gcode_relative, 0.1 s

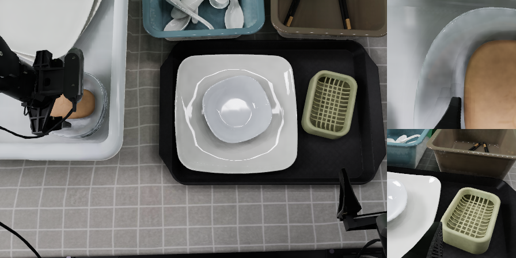R 175 -281 154, 95 9 -30, 11 -99 5, 100. L 323 244 64, -4 -21 -98, -100 -1 4, 72. Camera 133 11 782, 19 0 -98, -3 -100 0

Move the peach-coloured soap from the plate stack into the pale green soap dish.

T2 G91 G1 X0.0 Y-0.6 Z-2.5 A0.0 B0.0 C0.0 S71.4
